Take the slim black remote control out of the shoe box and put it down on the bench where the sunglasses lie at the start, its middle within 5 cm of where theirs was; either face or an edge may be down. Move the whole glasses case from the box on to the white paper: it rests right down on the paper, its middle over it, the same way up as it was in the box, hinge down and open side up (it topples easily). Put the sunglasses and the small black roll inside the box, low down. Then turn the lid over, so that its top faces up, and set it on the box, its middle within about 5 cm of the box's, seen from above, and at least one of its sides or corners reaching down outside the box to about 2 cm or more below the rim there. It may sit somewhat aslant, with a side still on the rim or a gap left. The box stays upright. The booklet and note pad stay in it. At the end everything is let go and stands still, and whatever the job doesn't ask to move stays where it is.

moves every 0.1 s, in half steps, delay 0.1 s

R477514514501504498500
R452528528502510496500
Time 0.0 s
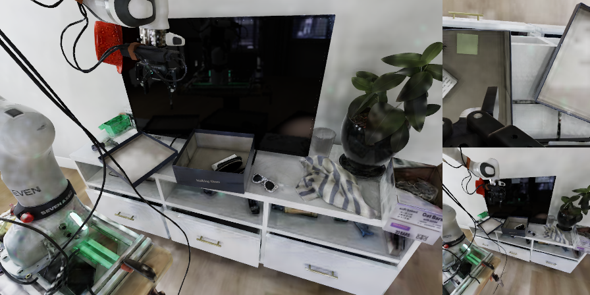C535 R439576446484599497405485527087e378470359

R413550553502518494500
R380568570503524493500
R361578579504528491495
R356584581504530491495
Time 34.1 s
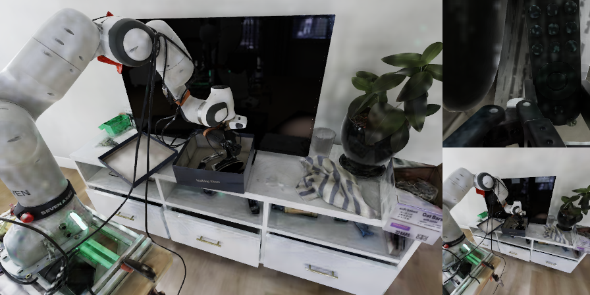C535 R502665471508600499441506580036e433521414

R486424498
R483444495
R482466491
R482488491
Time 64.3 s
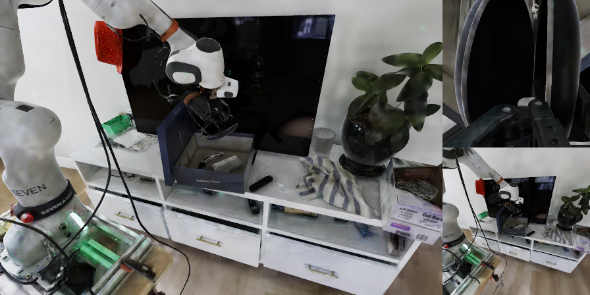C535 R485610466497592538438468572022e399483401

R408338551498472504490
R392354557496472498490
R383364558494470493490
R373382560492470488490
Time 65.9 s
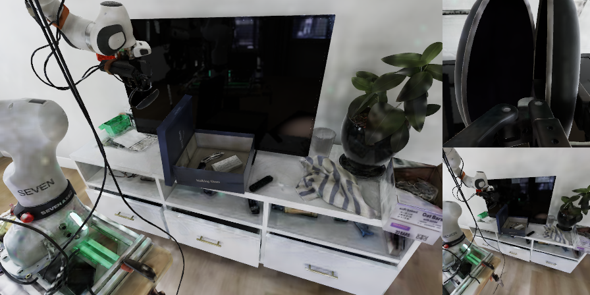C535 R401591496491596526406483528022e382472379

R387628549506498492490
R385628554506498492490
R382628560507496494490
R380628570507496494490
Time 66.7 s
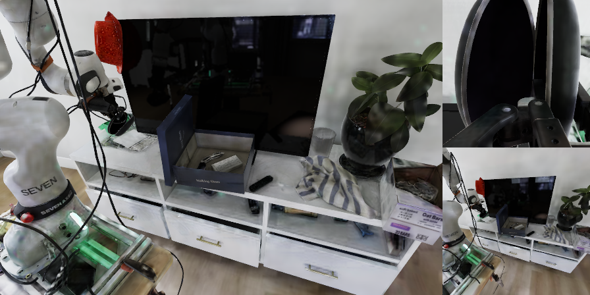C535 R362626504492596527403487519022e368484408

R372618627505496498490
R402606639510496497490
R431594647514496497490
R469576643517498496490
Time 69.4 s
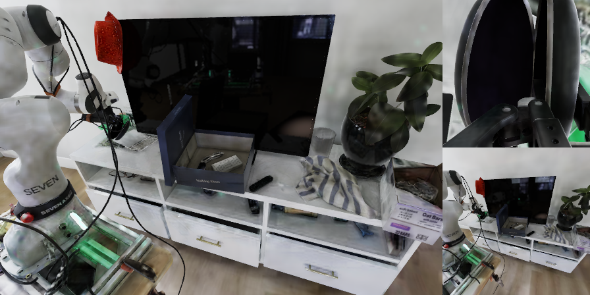C535 R342650535493594534401488512022e355514433

R510548517485498500490
R508548518489498500490
R503548514492498499490
R498546510494498500490
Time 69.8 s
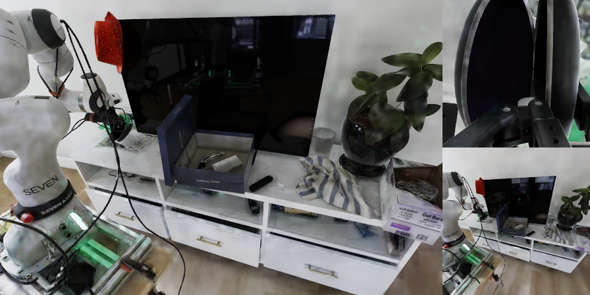C535 R344654536493595529401489512022e356516435

R496542509
R496532509
R497524507
R497518507
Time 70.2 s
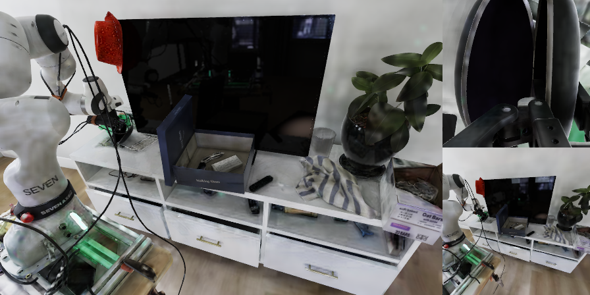C535 R344658537493596528401490512022e356520436

R498514506
R496514505497500501521
R497514503497500501521
R497514503497500501521
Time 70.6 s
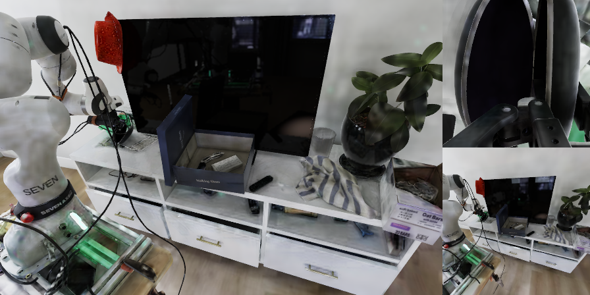C535 R344658537493596528401490512026e355521437

R497510501497500501513
R498508499
R498504499
hold
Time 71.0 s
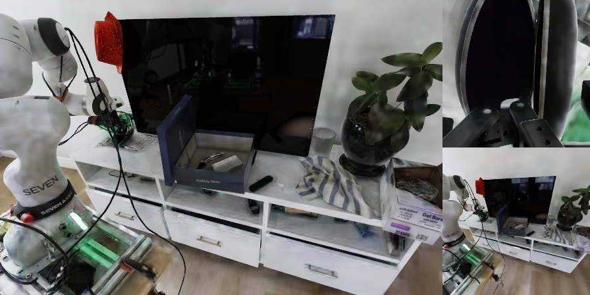C535 R344660538493596527401490512043e355522437

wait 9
R501476492
R504452484
R503430471
R504412454500500500500
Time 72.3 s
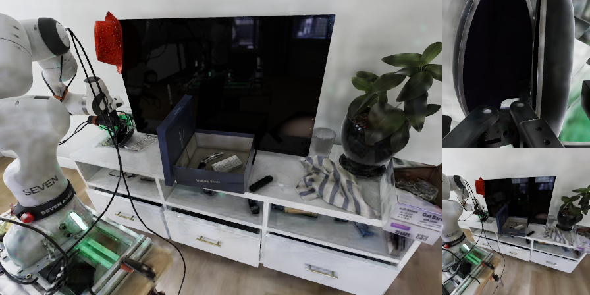C535 R343658538493596528401489512043e356520436

R497404419505500498500
R488400387510500497500
R487400363517500496500
R491400349519502495500
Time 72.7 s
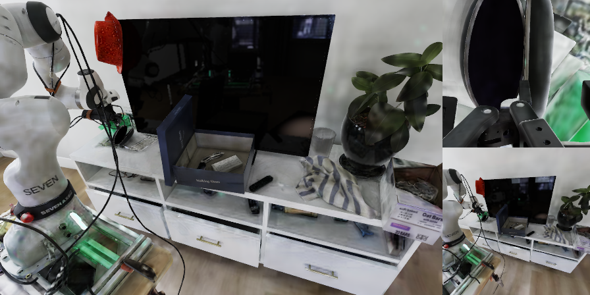C535 R342647532492595530401488511043e356510431

R521396344517504496500
R550390347512506496500
R600386362504508500500
R635384376499508502500
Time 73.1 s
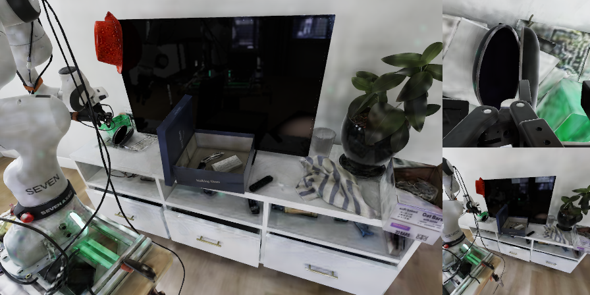C535 R342635515494593537401489511043e357495419

R660386389495506502505
R671390395490504503505
R668394396488500504506
R658398399488500504500
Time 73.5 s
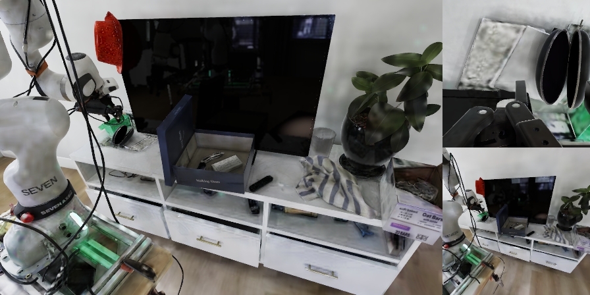C535 R365622502495594534402488517048e369482404

R651400402490498504500
R646404402490498504500
R647406405488498504500
R649408406488500504500
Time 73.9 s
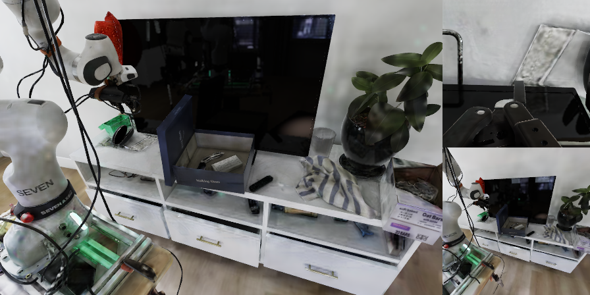C535 R390608491493596527403487520050e379474387

R648410407488500504506
R647412411490500504506
R646412418490500504506
R648412425490500504500
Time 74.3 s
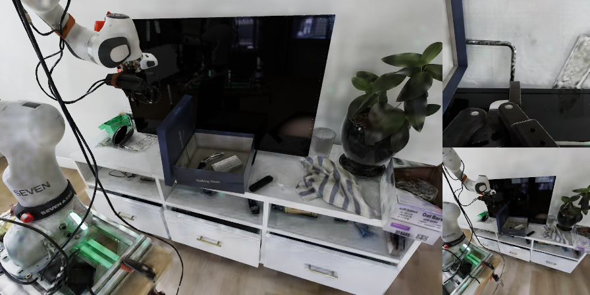C535 R414596478491597521404486523056e383471372

R651414428488500504500
R652416431488500504500
R634446443488500504500
R619476454490498503500
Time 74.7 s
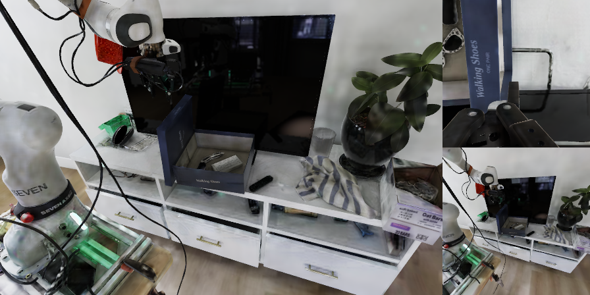C535 R438583467489598515405485527058e384471366

R572524478493498501500
R536562497494496500500
R510562508494496500500
R505544515
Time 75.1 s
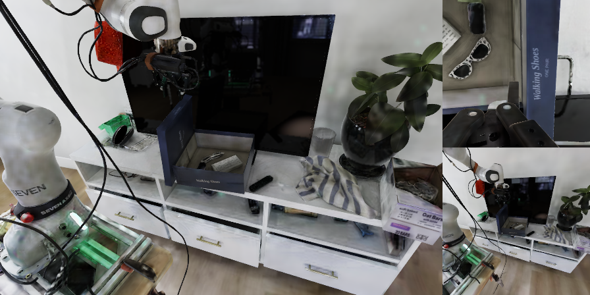C535 R448584461488599511405485528058e386471368

R506524518
R507508520
R507502520505498498500
R505500519507498499500
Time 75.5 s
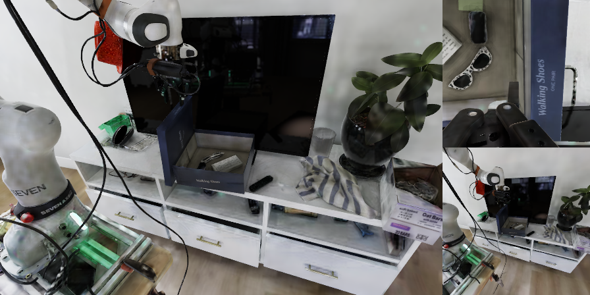C535 R448588461487599509405485528058e387471372

R505504515
R505506509
R503506503
R502504501
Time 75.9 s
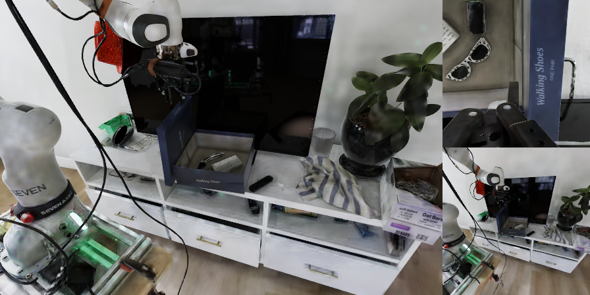C535 R449588463488599511405485527058e387471372

hold
hold
hold
hold
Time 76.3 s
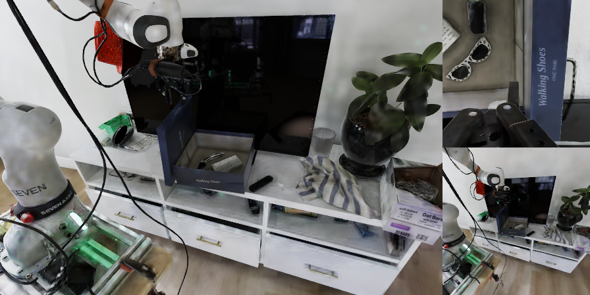C535 R449588463488599511405485527058e388472373

R497520501
R495540502
R494556504
R491564501
R491564501
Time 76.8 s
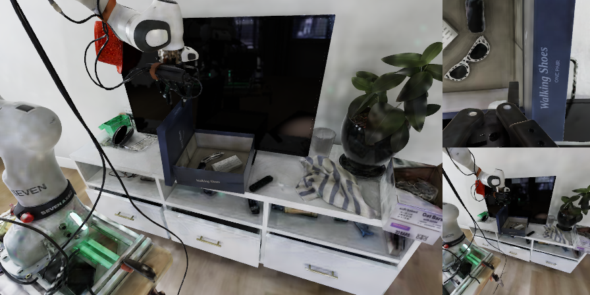C535 R449592465488599512405485527058e388472375

R491560501
R492542499
R493526497
R493512495
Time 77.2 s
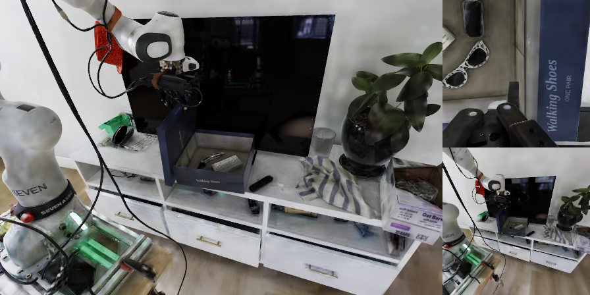C535 R448600465488599511405485527058e390473381

R493504495
R493500495500500500460
R493500495500500500460
R493500495500500500460
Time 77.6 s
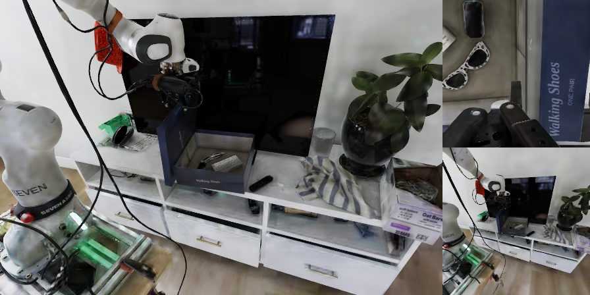C535 R448601465488599511405485527050e390473382

R493500495500500500460
R495498496500500500465
R495498496500500500466
R495498496500500500466
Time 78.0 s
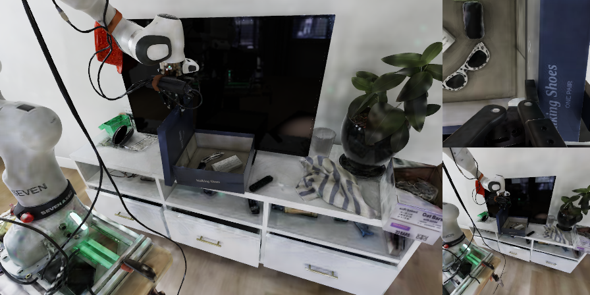C535 R448601465488599511405485527034e390473381

R495498496
R497498497
hold
hold
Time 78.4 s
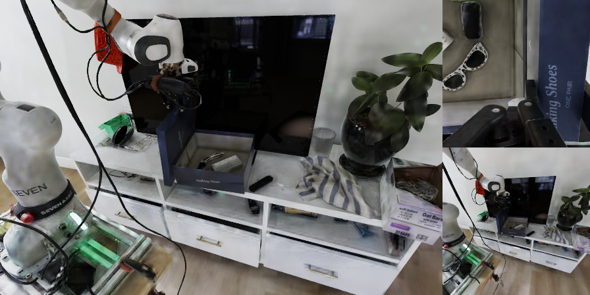C535 R447601465488599511405485526034e389473381

R503498499
R503498499
R503498499
R503498499
R503498499
R503498499
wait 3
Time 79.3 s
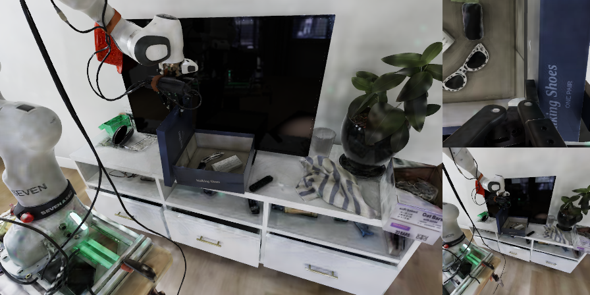C535 R447601464488599511405486526034e389473381

hold
hold
hold
R496472500
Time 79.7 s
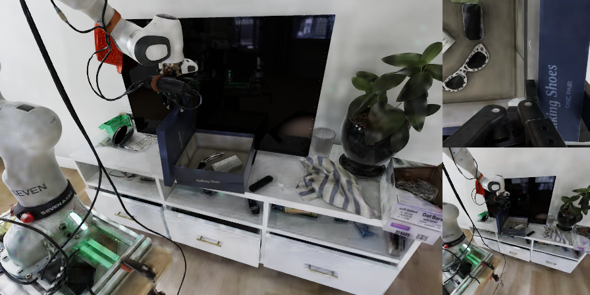C535 R447601465488599511405486527034e389473380

R492446499
R485418500
R480398502
R470374505501500498490
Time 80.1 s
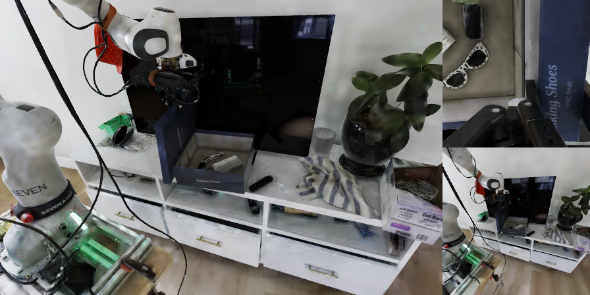C535 R446595465489599510405486527034e388472376

R462356508500500496490
R455344510499500491490
R452338511498500488490
R465376505494502474490
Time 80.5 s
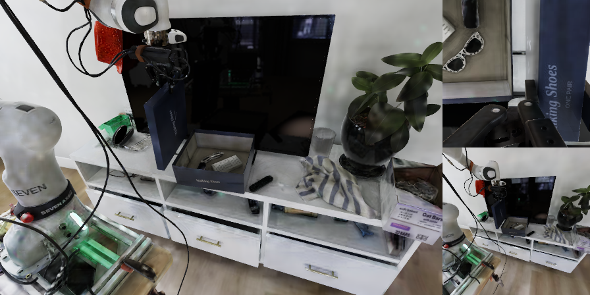C535 R441574466492599510404490527034e384471364

R480418501491502459490
R494470500486504449490
R501504498485504446490
R504530500483506446490
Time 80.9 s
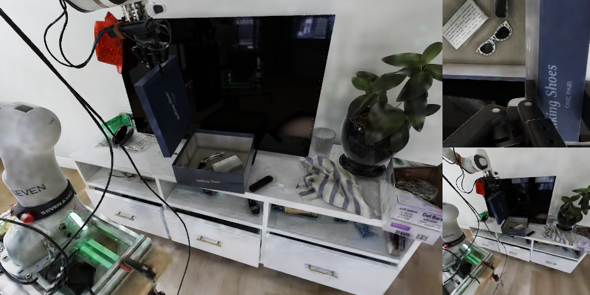C535 R439559466514599505405512529034e378471356

R509542504486504445490
R511554511489504443490
R511562515491502444490
R511576520488502445490
